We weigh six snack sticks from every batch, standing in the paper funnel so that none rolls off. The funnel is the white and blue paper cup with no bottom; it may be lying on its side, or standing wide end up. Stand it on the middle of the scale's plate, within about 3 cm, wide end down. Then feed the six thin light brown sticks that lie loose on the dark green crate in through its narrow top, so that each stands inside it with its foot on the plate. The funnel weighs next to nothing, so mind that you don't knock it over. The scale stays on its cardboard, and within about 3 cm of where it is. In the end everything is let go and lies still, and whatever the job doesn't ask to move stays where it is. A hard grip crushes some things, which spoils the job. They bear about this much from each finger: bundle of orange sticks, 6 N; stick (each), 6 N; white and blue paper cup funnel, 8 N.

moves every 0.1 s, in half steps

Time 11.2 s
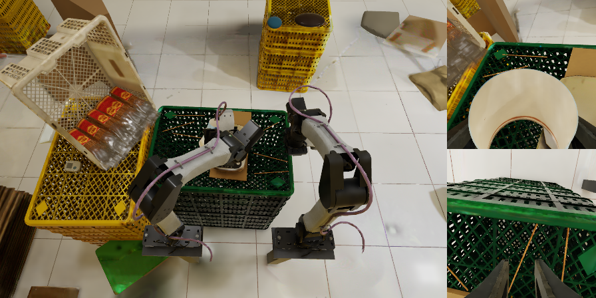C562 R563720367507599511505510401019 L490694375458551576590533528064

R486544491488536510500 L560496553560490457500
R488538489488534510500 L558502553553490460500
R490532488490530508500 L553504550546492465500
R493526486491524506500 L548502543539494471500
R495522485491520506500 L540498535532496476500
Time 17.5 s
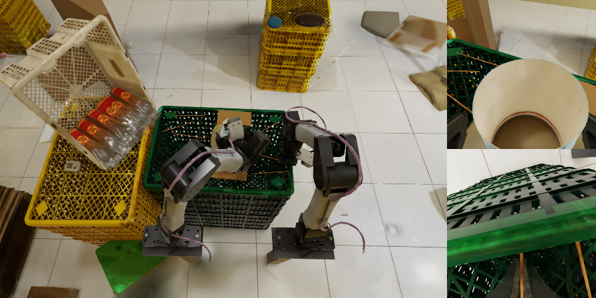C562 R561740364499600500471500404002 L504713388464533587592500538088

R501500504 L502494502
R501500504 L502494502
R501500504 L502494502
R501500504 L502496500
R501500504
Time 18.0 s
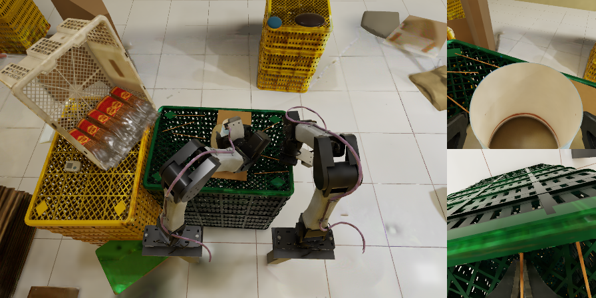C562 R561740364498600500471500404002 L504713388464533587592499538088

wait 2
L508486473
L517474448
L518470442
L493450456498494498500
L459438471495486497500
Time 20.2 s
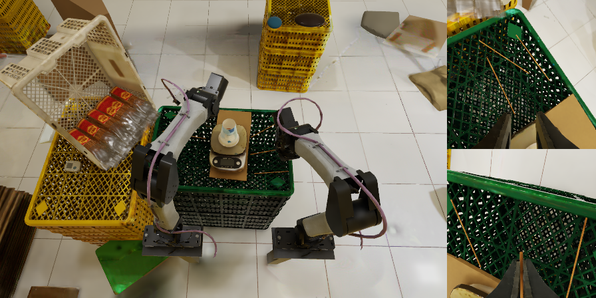C562 R556713367514592537519534408002 L470690392464580548559479578019

R483436513532460474500 L444586505458476465500
R483438513532460474500 L448588505460476465500
R481436514534460474500 L452590504461476463500
R485450513526472481500 L474572497469484473500
R483448513526472481500 L477574495469482471500
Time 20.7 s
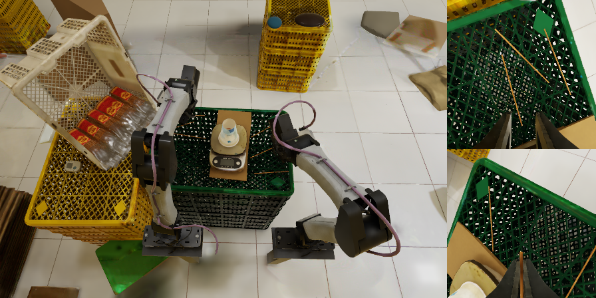C562 R553706368515583554543544421002 L458701397474592530543484589019

R481446514529470479500 L477578495468480469500
R481452510524474483500 L482568496473484474500
R479446512526472483500 L473578494469480473500
R478440516530468482500 L477584491465478470500
R475440513531466480500 L477596495467478471500
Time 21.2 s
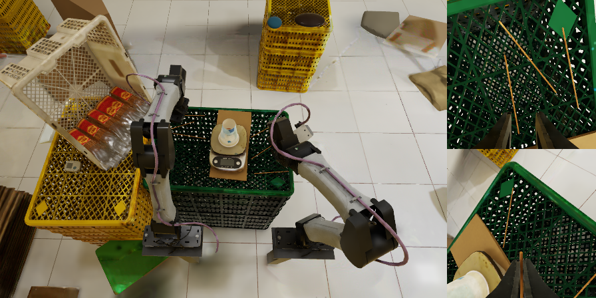C562 R550701369513573567561547437002 L452712401487598516530488595019

R473438513533466480500 L473608490467478473500
R474440515530470484500 L481602482470482475500
R472440515530468482500 L495570485477488481500
R468436516535464481500 L503540486486492487500
R462430515537460479500 L507520487489494492500
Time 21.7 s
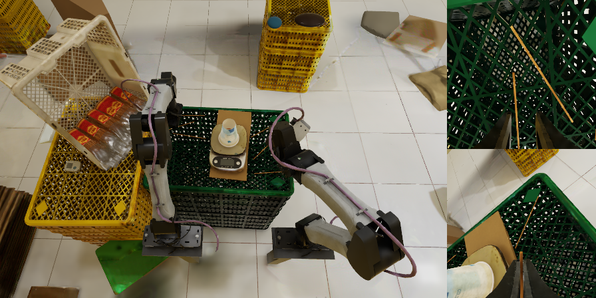C562 R547695370507562578578546457002 L448725402496600505522496597019

R460426516539458480500 L507516487491496494500
R458422518539456480500 L505516485491494496500
R454424517539454481500 L503518484489494496500
R450424514539452481500 L501518484488496498500
R449424512541452482500 L501516484490498498500
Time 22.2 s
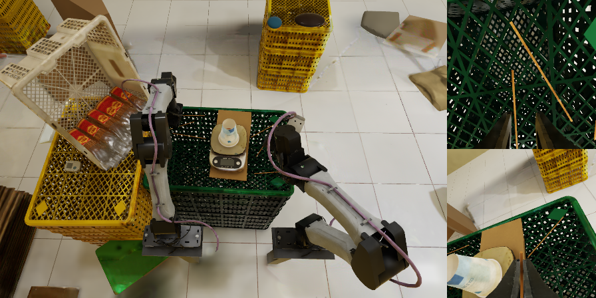C562 R542687373494547588591538485002 L448726401498600503520497598019

R447424511541452482500 L499512485492498498500
R449422512542452482500 L498506489
R449420512542452482500 L498504491
R449418510542452482500 L499504494
R447418507542450482500 L501504496
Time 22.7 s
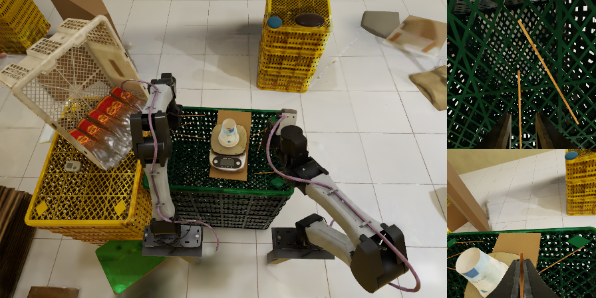C562 R536681375478534591596525514002 L448726400499600501519499598019

R446420505542450482500 L501504496
R444424503543448480500 L500504498
R440428502543448480500 L500504498
R440432502536456485500 L500504498
R443434500531464490500
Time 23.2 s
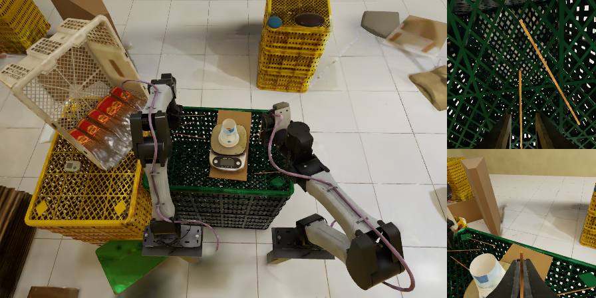C562 R530675377459523588591508540002 L448727400499600501519500598019

R449432500526472495500
R457424501525478499500
R463422502522480503500
R463426501522482503500
R464432499520482502500
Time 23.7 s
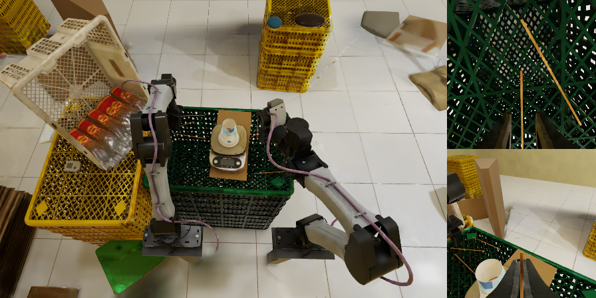C562 R526672378454520586588502547002 L448727400499600500519500598019

R464434499518484502500
R464434497518484504500
R468438495515486505500
R475446495513488507500
R477448495513490507500
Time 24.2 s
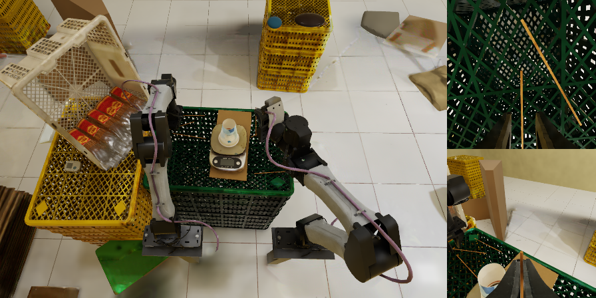C562 R525670379451519585587499550002 L448727400499600500519500598019

R477448495513490507500
R477448495513490507500
R480454496511492506500
R488468498507494504500
R495486497
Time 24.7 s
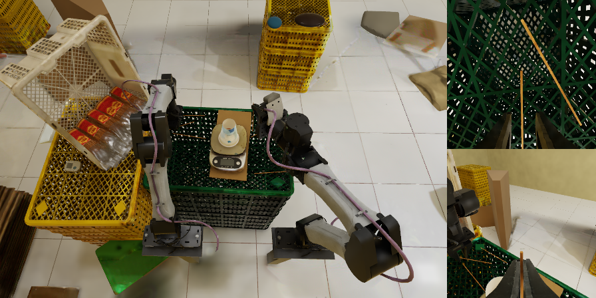C562 R522663378447513584585498553002 L448727400499600500519500598019

hold
hold
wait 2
R476498516 L502512500
R451494531 L502522498
R443492537 L504526499
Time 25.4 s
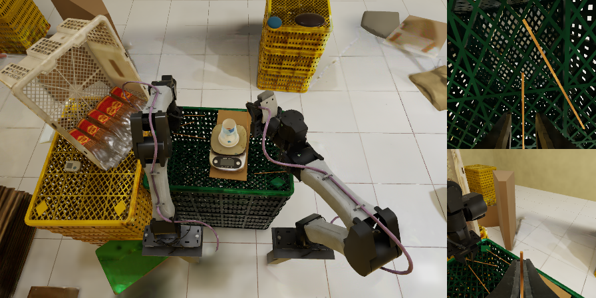C562 R517663379445513582583498556002 L448728399499600500519500598019

R446494546500506502500 L504528501
R447492548501510504500 L503528507
R452490545501510504500 L501524506
R452510543501510504500 L500522508
R456528544501510504500 L501520506
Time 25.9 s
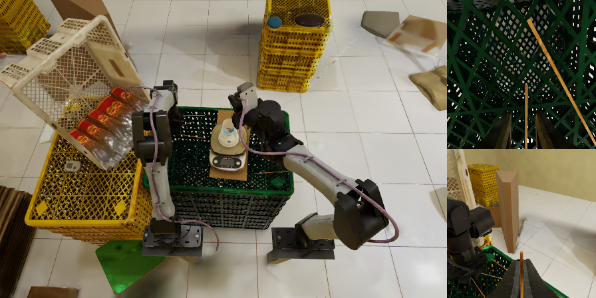C562 R503662386443514581582497557002 L448734399499600499519501598019

R468530538501510504500 L501514506
R487550524499508504500 L503512507
R504556509503508507500 L503510507
R512558502503508507500 L501508504
R513586499497508504500 L502508502
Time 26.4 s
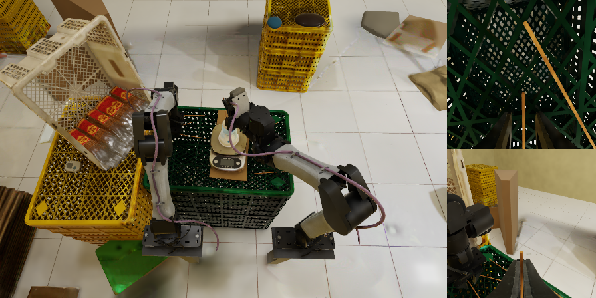C562 R499673390445513582583497556002 L448737399499600500519500598019

R511586498497506504500 L502506502
R511580496499506504500 L502506502
R511556498499506504500 L502504502
R511542498499506504500 L502504500
R511534498501506506500 L502506500
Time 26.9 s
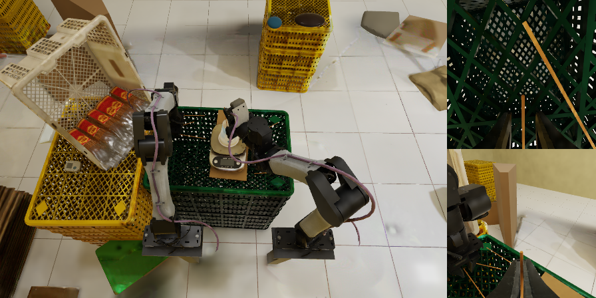C562 R499683389445512583583497556002 L448738400499600500519500598019

R511544498499504504500 L502506502
R511554496496504501500 L502506500
R511548496494504501500 L502508500
R511538496496504501500 L502508502
R511538496495504503500 L500508500
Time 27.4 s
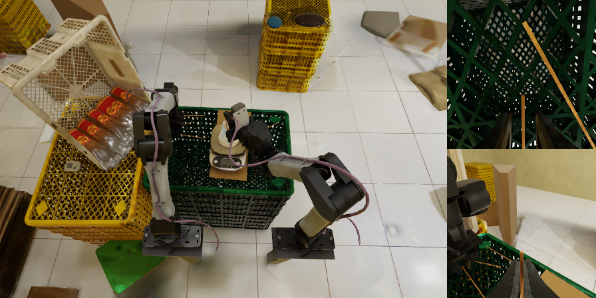C562 R499687389445511583583497556002 L448738400499600500519500598019

R511542496496504501500 L500510500
R511546496494504501500 L500510498
R511540496494504501500 L500510498
R511530496494504501500 L500510498
R511526496494504501500 L500510498
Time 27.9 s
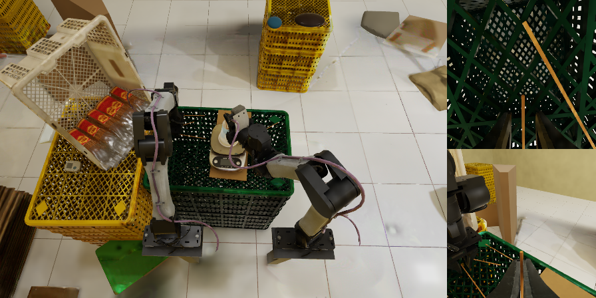C562 R500690389445511583583497556002 L448738400499600500519500598019

R511526496494504501500 L500510498
R511528496494504501500 L500510498
R511530496492504500500 L500510498
R511526498492504498500 L500510498
R508516502494504499500 L500510498
